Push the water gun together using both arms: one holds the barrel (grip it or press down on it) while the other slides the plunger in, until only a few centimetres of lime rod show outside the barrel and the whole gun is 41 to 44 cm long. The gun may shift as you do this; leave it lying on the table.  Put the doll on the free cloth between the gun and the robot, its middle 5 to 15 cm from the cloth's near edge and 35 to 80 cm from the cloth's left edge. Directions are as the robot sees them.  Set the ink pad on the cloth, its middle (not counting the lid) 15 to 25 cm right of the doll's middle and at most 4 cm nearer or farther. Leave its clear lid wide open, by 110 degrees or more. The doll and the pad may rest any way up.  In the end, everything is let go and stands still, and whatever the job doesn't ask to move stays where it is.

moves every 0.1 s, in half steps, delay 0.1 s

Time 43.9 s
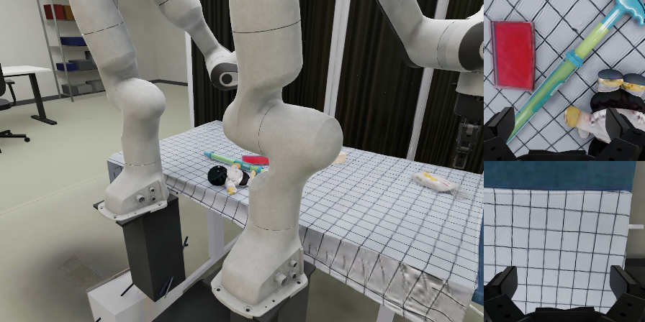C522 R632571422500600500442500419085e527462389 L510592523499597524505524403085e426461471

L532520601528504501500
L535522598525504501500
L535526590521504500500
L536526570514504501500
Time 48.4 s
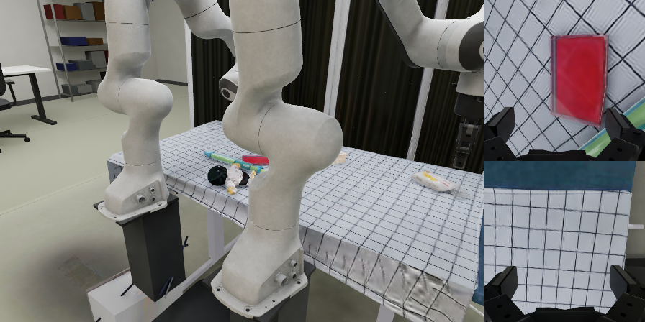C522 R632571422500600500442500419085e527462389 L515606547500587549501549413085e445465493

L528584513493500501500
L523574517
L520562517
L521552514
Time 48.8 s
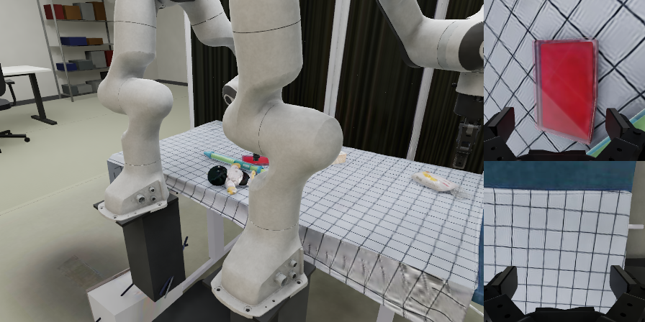C522 R632571422500600500442500419085e527462389 L517614548500588547501547412085e450468501

L521544511
L519536521
L517530531
L516526545
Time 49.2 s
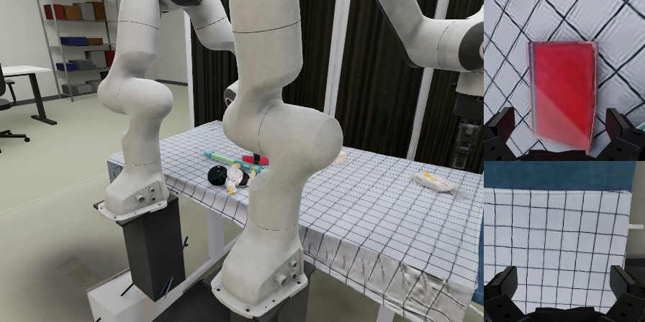C522 R632571422500600500442500419085e527462389 L517618549500589546501546411085e452471505

L516524553
L515526559
L515526559
L514528560
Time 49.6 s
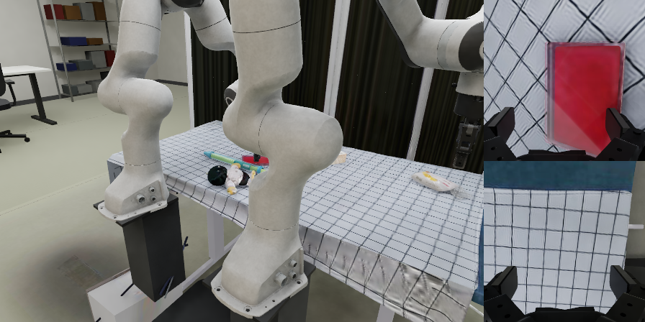C522 R632571422500600500442500419085e527462389 L517617556500588548503548412085e452472507

L514528560
L513530545
L514526533503504500500
L514524525510504502500
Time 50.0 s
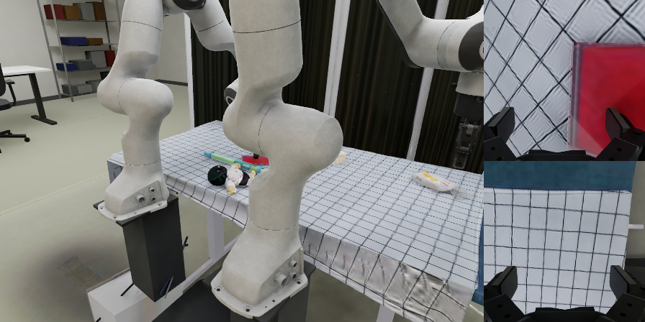C522 R632571422500600500442500419085e527462389 L517617563499588548502548412085e452473510

L516518512520502501500
L515514505528500501500
L517510492537500502500
L516510482535500503500
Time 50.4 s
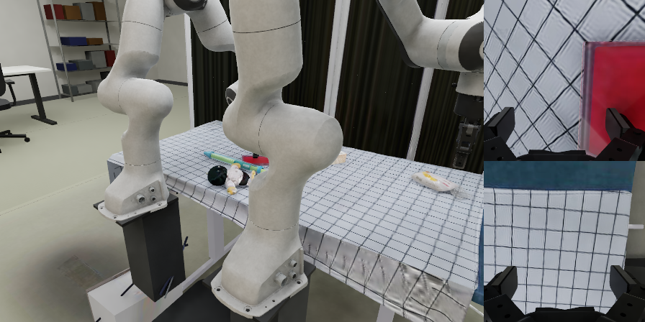C522 R632571422500600500442500419085e527462389 L517617566500582557502557418085e453473510

L512514481527500503500
L510514481523500501500
L505516482523500501500
L502516482523500501500
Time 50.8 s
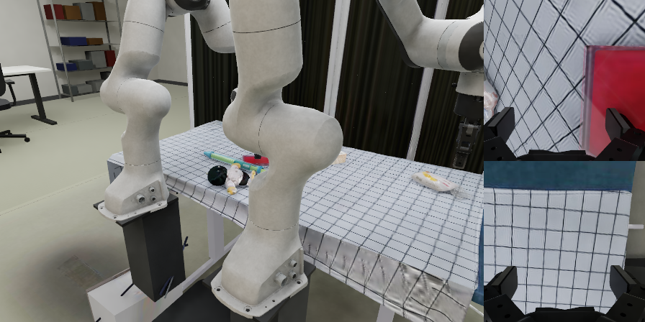C522 R632571422500600500442500419085e527462389 L519615564500572569501569428085e457473507

L504520483518500502500
L505524485514500501500
L505526490508500500500
L504530496
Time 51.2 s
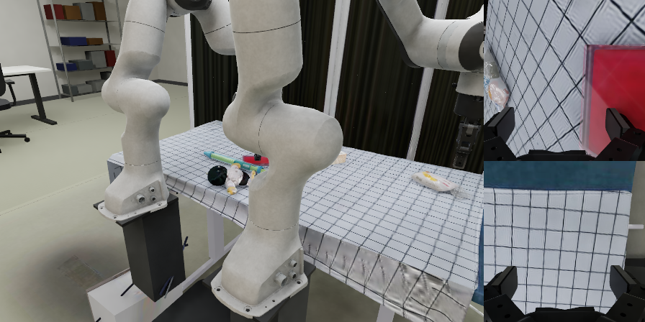C522 R632571422500600500442500419085e527462389 L518614562500566575501575434085e458473505

L504530496
L504532496
L504532496
L504532496
L504532496
L504530496
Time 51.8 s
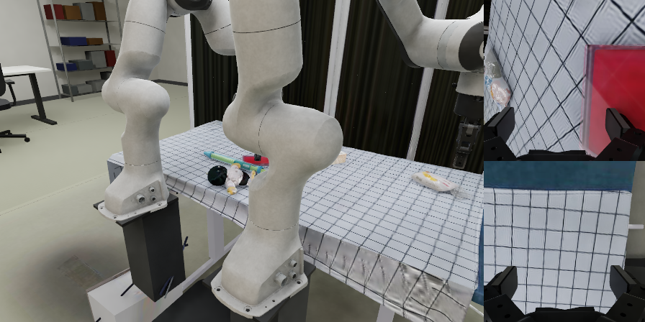C522 R632571422500600500442500419085e527462389 L518614562500565576502576435085e459474505

L504530496
L504526496
L506520497
L500500500500500500500
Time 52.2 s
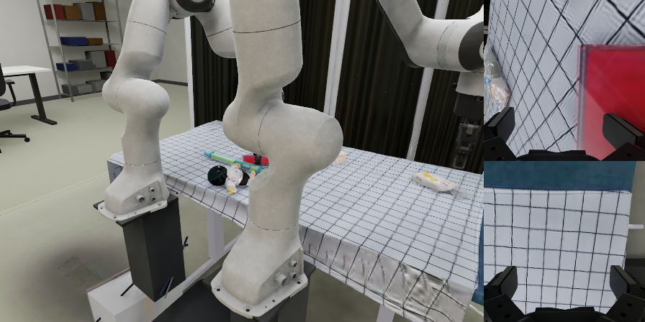C522 R632571422500600500442500419085e527462389 L518616562499563577501577437085e460475506

hold
L500498500
hold
L499478499
L499458499
L501452489490500501500
L500446479480500499500
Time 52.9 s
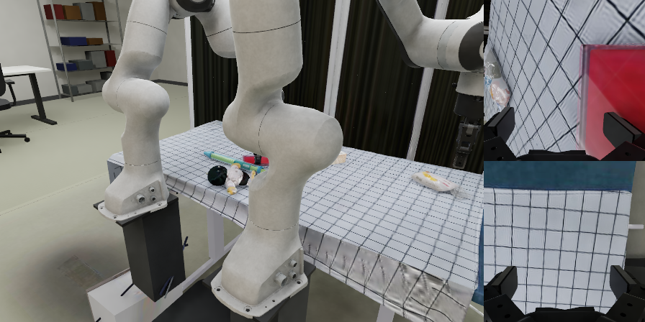C522 R632571422500600500442500419085e527462389 L519616562499563577501577437085e460474506

L500454467467500500500
L496460460457500501500
L491470460455500500500
L486474467459500499500
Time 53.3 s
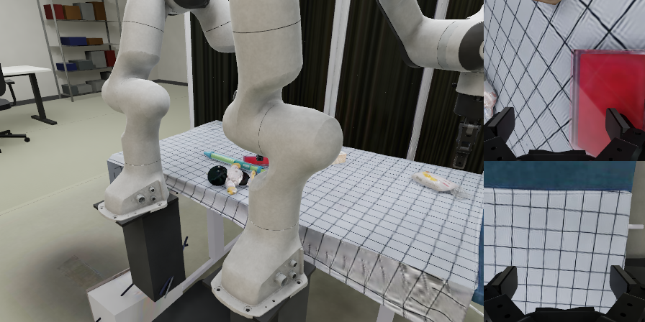C522 R632571422500600500442500419085e527462389 L521614557499574567501567426085e457472504

L486474472466500498500
L487470482479500497500
L490468482482502498500
L493468480482502498500
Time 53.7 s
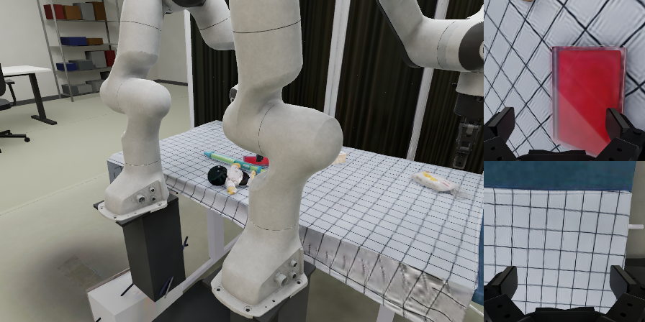C522 R632571422500600500442500419085e527462389 L520616553498584554501554416085e454471504

L493468477479502497500
L493466480479502497500
L492464485483502496500
L493462493489502497500
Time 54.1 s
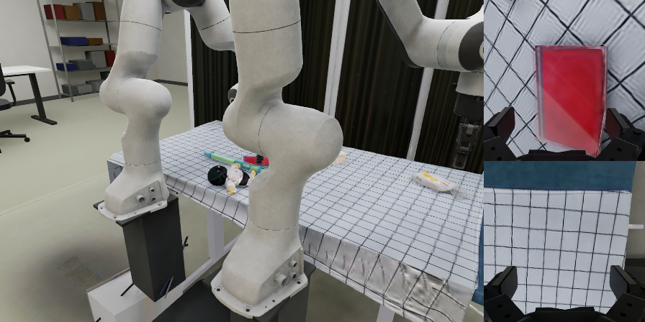C522 R632571422500600500442500419085e527462389 L520617549497589545500545411085e454471505

L494460497493502495500
L494460497497502494500
L496458498497502494500
L496458498
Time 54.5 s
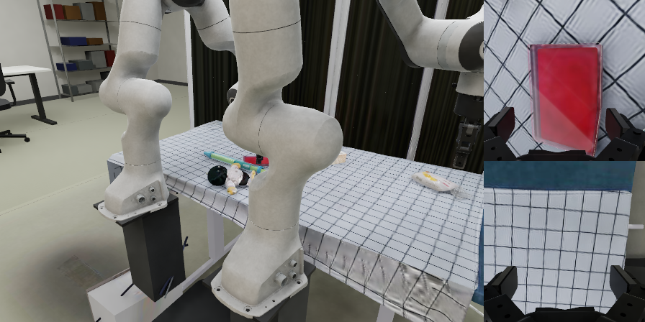C522 R632571422500600500442500419085e527462389 L520617549497591542500542409085e453471505

L496458504
L497462508
L500470508
L504482504
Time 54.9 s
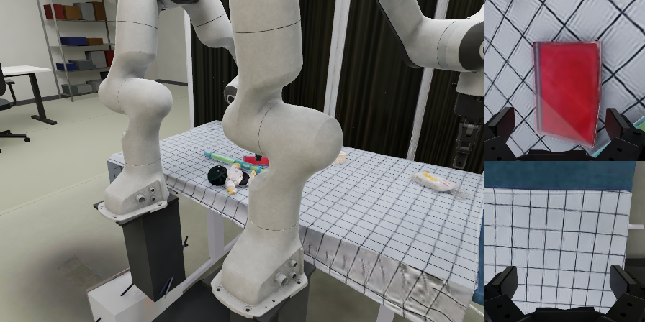C522 R632571422500600500442500419085e527462389 L519614548499591541501541409085e450469502

L506494500
L506504497
L504510499
L503510500
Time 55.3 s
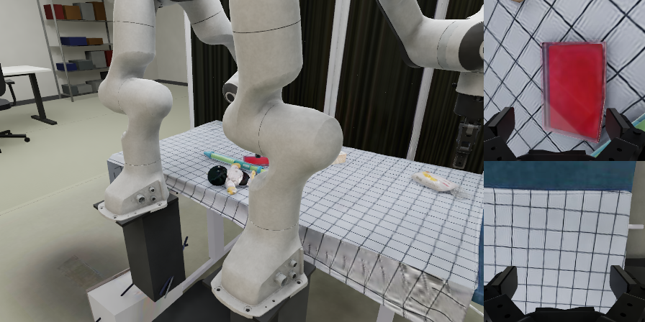C522 R632571422500600500442500419085e527462389 L519611549500591542500542409085e449468500

L504510502
L504510502
L504510502
L504510502
L504508502
L506506503
L507502505
L505500506
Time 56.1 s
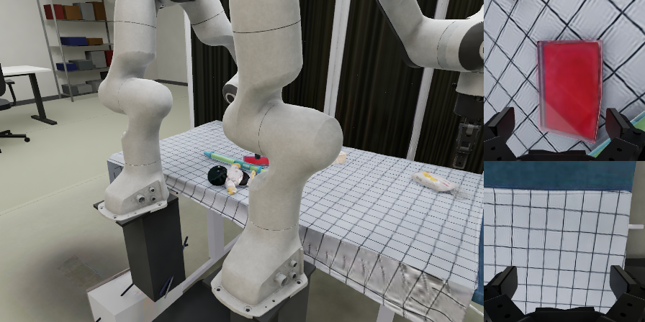C522 R632571422500600500442500419085e527462389 L519612548500591541500541409085e449468501

L504498504
hold
hold
hold
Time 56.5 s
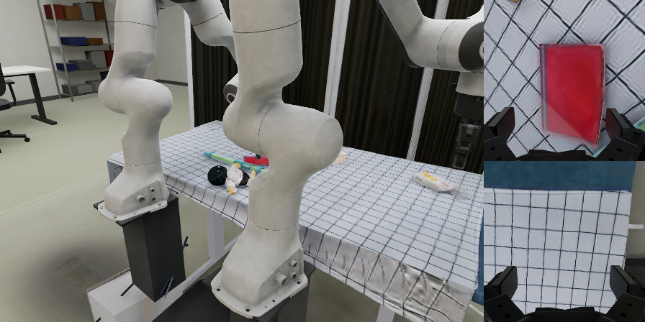C522 R632571422500600500442500419085e527462389 L519612549500591541501541409085e450469502

hold
L503512497
L506524497500498500500
L506526497
L508532500
L508530503
L508528506500500500500
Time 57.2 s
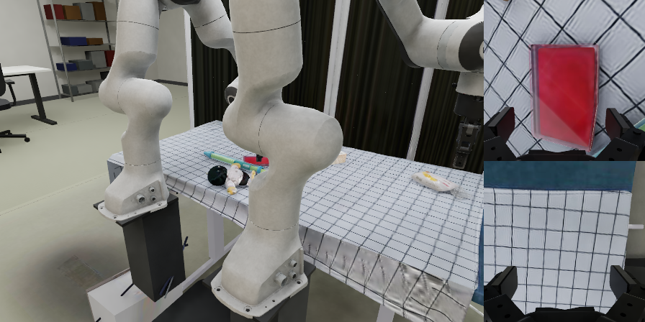C522 R632571422500600500442500419085e527462389 L520616548499592540502540408085e452470503

L508524506
L507520507
L505518509
L504514507
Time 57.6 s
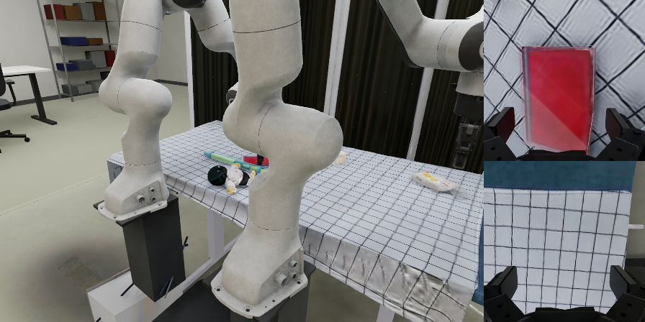C522 R632571422500600500442500419085e527462389 L520619548499592538502538408085e454472506

L505510506
L505508506
L505504506
L504502504
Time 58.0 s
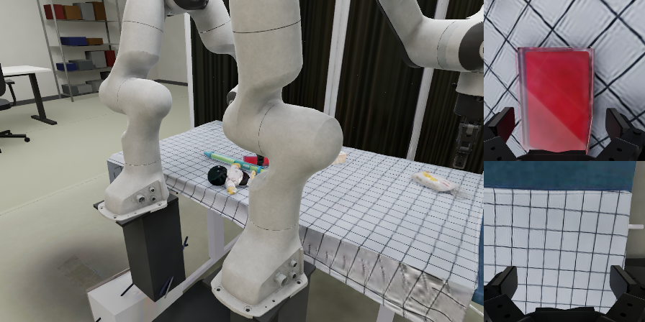C522 R632571422500600500442500419085e527462389 L520621548498592538502538408085e455473508

L503502506
L503500506
L501500504
hold
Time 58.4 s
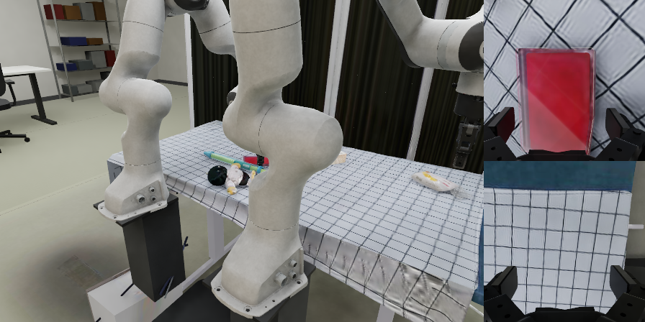C522 R632571422500600500442500419085e527462389 L521621548499592539502539408085e455473508

hold
hold
hold
L500500506
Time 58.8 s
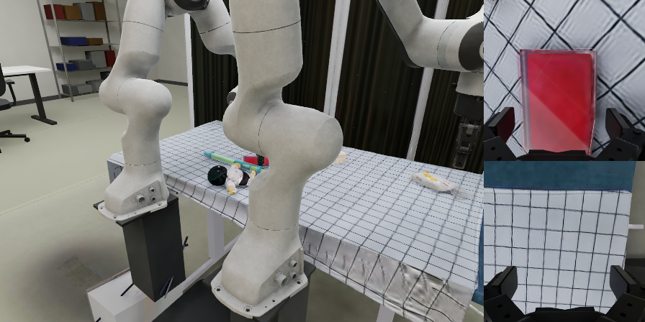C522 R632571422500600500442500419085e527462389 L521621549499592540502540408085e455473508

L501500510
L501500513
L501502516
L501502516
L498502515
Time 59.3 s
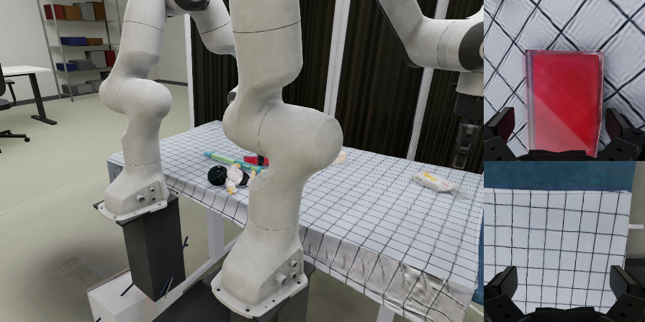C522 R632571422500600500442500419085e527462389 L521621550499591540502540409085e455474509

L499502520
L499502525
L500500530
L500500533
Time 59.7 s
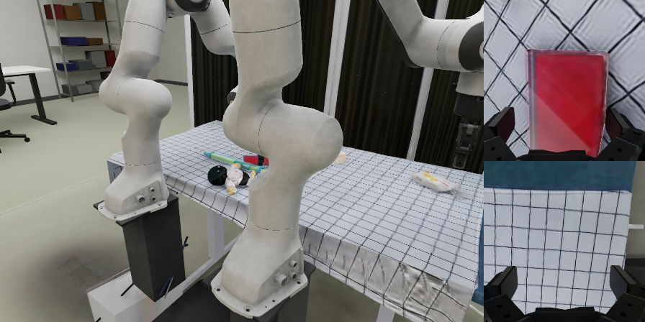C522 R632571422500600500442500419085e527462389 L521621553499591541503541409085e456474510

L498500534
L498502534
L498502534
L498502534
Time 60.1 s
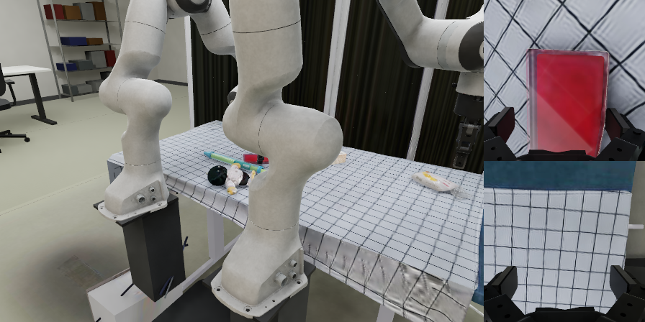C522 R632571422500600500442500419085e527462389 L521621557498591542503542409085e456475511

L500502530
L500500527496504498500
L502500523496504498500
L502500520496504498500
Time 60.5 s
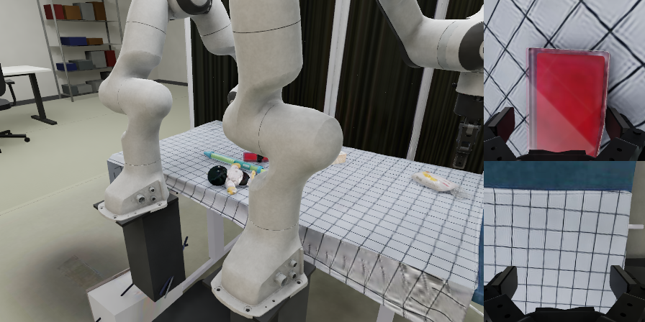C522 R632571422500600500442500419085e527462389 L521622562498591542503542409085e456476513

L502500520496504498500
L502500520496506498500
L501500516496506498500
L501500510494504497500
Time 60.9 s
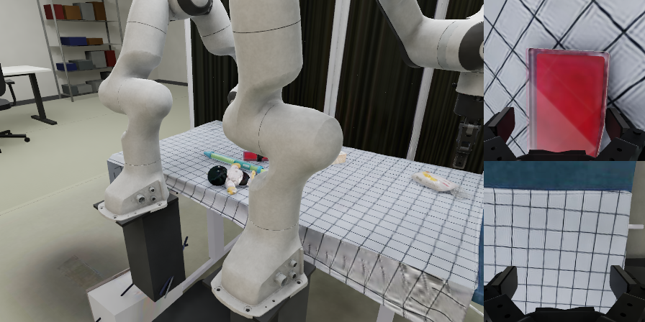C522 R632571422500600500442500419085e527462389 L521622565498591542503542410085e456476514

L500500506494504497500
L501498501494504497500
L501498501494506497500
L501498501494506497500
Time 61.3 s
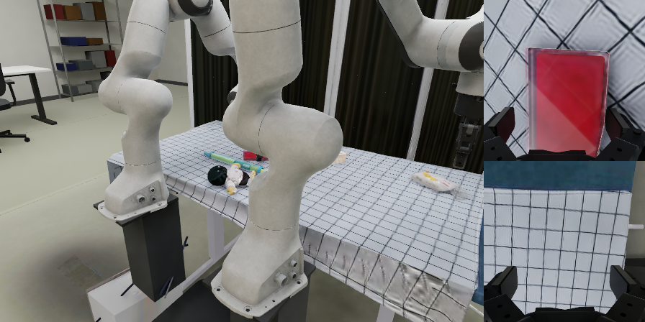C522 R632571422500600500442500419085e527462389 L521622565498591542503542409085e456477514

L501498501496504498500
hold
hold
L503500494
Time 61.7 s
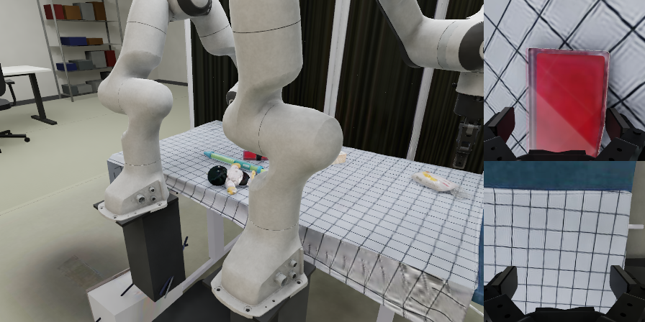C522 R632571422500600500442500419085e527462389 L520622566499591541501541409085e455477515

L502500493
L500500494
hold
hold
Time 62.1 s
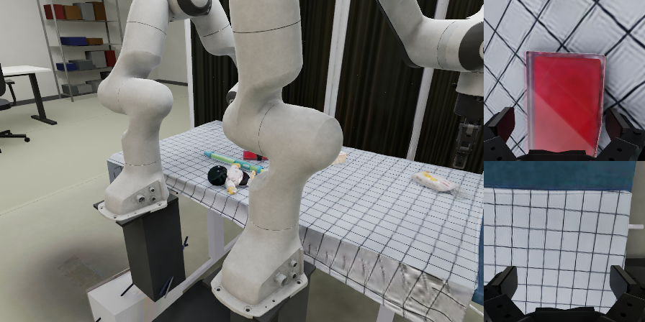C522 R632571422500600500442500419085e527462389 L521621566500591541501541409085e455477515

L497500500
L497500500
L496496496508500500500
L496490493518504500500
L496486490530506500500
L496482487535504500500
L495478486541502501500
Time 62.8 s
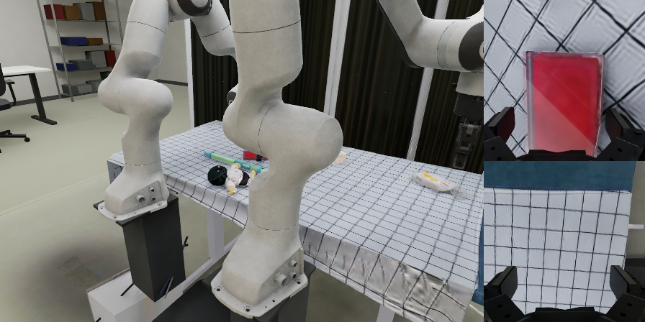C522 R632571422500600500442500419085e527462389 L521622565501589546499546411085e456477514

L495474486541502501500
L495470486541502498500
L494468487541502498500
L494466487543502497500
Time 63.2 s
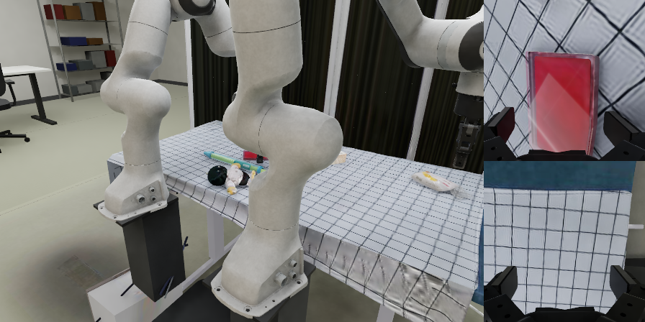C522 R632571422500600500442500419085e527462389 L521621564499580561499561420085e459477511

L494466487543504497500
L495472488533504495500
L493480490523504496500
L495486494514504495500
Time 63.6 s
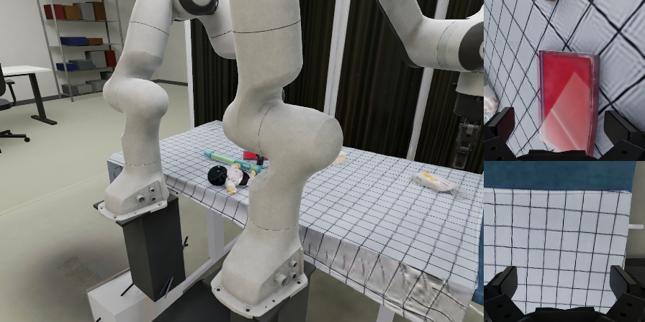C522 R632571422500600500442500419085e527462389 L521619562499569573498573431085e462476508

L494490497510504496500
L494490497509504495500
L494490497509504495500
L496490498507504496500
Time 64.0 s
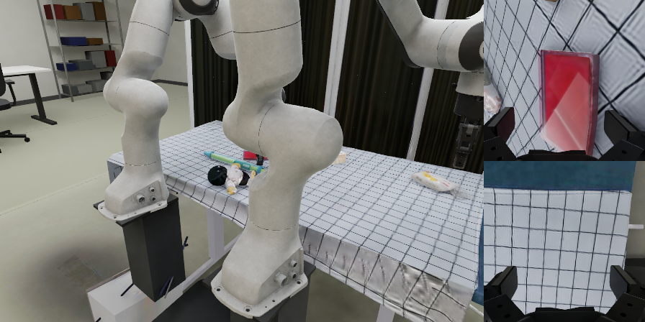C522 R632571422500600500442500419085e527462389 L521619562499567574499574433085e463476507

L496490498507504496500
L496490498507504496500
L494490500506502497500
L494490500
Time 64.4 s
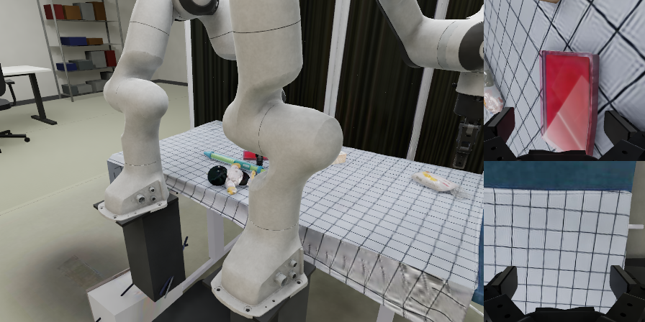C522 R632571422500600500442500419085e527462389 L521619562501565576499576435085e463476507

L496492501
L497494503
L498498504
L498500504
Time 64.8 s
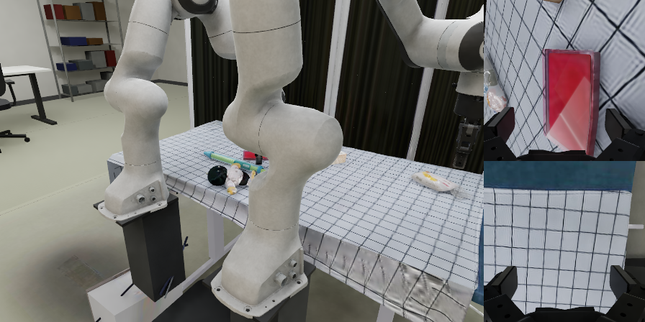C522 R632571422500600500442500419085e527462389 L520617561502564577499577436085e462476505

L498502504
L503502503
L504502502
L504502502
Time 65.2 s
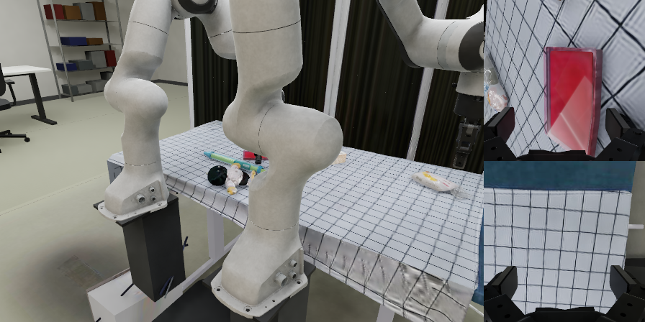C522 R632571422500600500442500419085e527462389 L520617562501564577499577436085e462475505

L504502502
L504502502
L504502502
L504502502
L504502502
L504502502
L504502502
L504502502
L504502502
L503502500
L504502499
L503504497
L503504497
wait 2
L501502499499500501460
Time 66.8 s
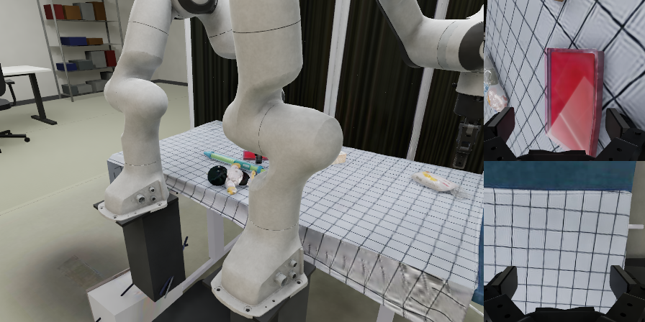C522 R632571422500600500442500419085e527462389 L520617562502564577499577436085e462475505

L501502499499500501460
L501502499500500500460
L500502500500500500460
L500502500500500500460
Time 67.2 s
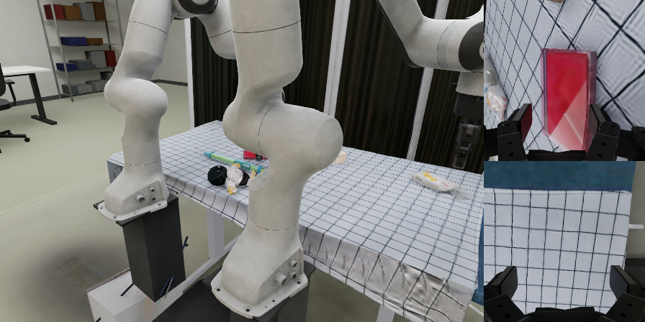C522 R632571422500600500442500419085e527462389 L520617562502565576499576435049e462476506

L500500500500500500470
L500498500500500500479
L499498501500500500494
hold
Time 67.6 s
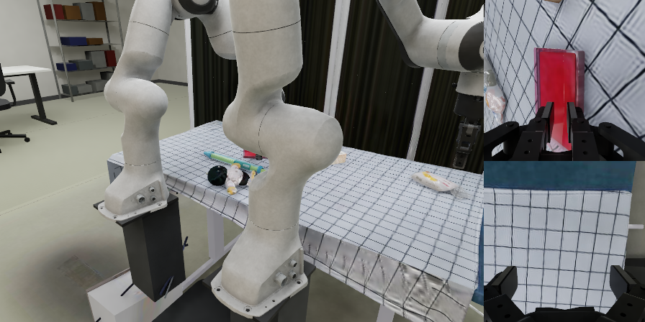C522 R632571422500600500442500419085e527462389 L521618562502565576499576435014e462476506

hold
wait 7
L501490507
L501482516500502500500
L500476524
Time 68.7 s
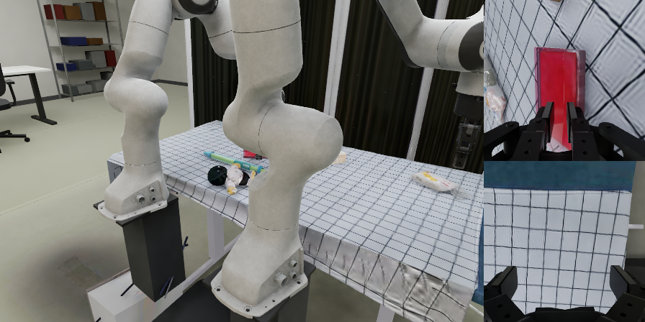C522 R632571422500600500442500419085e527462389 L520618562501565576498576435014e462476506

L500472530501504499500
L500468533
L500466533
L500468530
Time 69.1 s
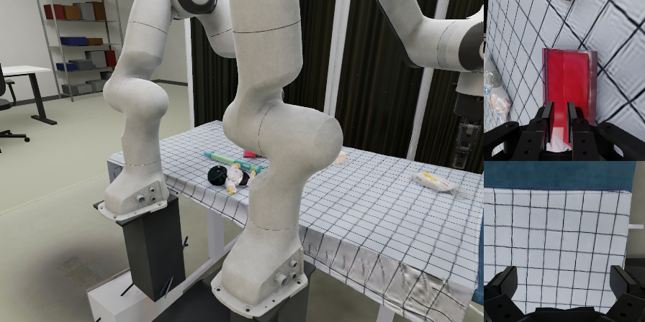C522 R632571422500600500442500419085e527462389 L521616566502565576498576435014e461475507

L500472527
L499474523
L499478520
L498480513
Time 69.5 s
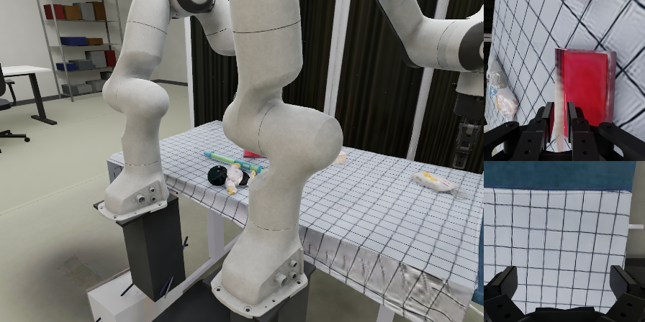C522 R632571422500600500442500419085e527462389 L521614570502565576498576435014e460475507

L500484508
L498484504
L500484503
L500486503
L500484503
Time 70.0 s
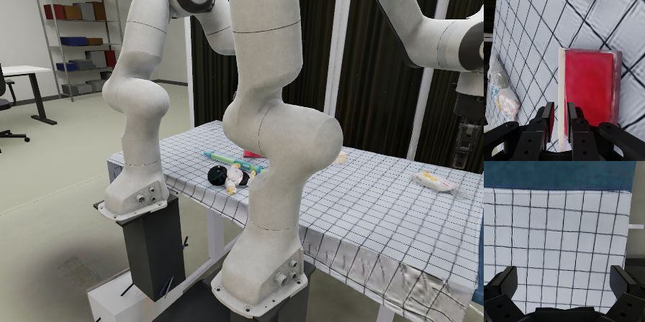C522 R632571422500600500442500419085e527462389 L521613571502565576498576435014e459475507

L499486501
L497488500
L497494497
L495498494
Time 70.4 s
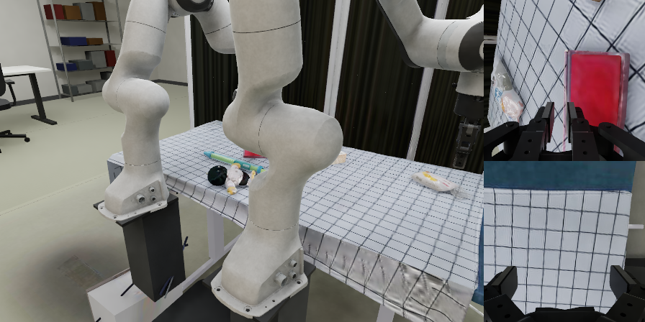C522 R632571422500600500442500419085e527462389 L521612572503565576498576435014e458474507

L496502493
L497502494
hold
hold
